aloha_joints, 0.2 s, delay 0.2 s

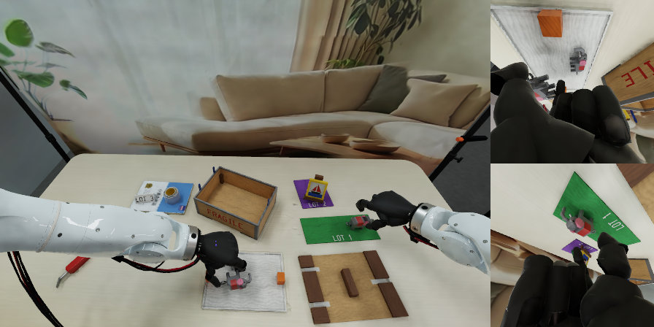R joints -53 -16 19 -78 -35 -18 -20, 468 -390 88, 4 43 -90, -99 -7 -7, 42, tips -13 -127 196, -11 -177 194, -20 -127 109, -5 -129 101, 11 -125 93. L joints 6 -51 44 -97 32 -12 20, 310 43 63, -44 -20 -87, 61 -79 -13, 46, tips -33 101 193, -30 159 187, -33 122 110, -15 126 104, -3 128 97. Camera 82 -11 704, 72 1 -70, 0 -100 -1
[0.110, -0.890, 0.772, -1.692, 0.561, -0.215, 0.352, 0.48, -0.033, 0.101, 0.193, -0.030, 0.159, 0.187, -0.033, 0.122, 0.110, -0.015, 0.126, 0.104, -0.003, 0.128, 0.097, -0.926, -0.273, 0.328, -1.357, -0.608, -0.322, -0.349, 0.43, -0.013, -0.127, 0.196, -0.011, -0.177, 0.194, -0.020, -0.127, 0.109, -0.005, -0.129, 0.101, 0.011, -0.125, 0.093]

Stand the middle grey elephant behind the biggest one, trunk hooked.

[0.127, -0.912, 0.740, -1.662, 0.404, -0.255, 0.293, 0.39, -0.033, 0.101, 0.193, -0.030, 0.160, 0.188, -0.033, 0.122, 0.110, -0.015, 0.126, 0.104, -0.003, 0.128, 0.097, -1.001, -0.198, 0.301, -1.562, -0.639, -0.152, -0.450, 0.47, -0.012, -0.128, 0.196, -0.011, -0.177, 0.194, -0.020, -0.127, 0.109, -0.005, -0.129, 0.101, 0.011, -0.125, 0.092]
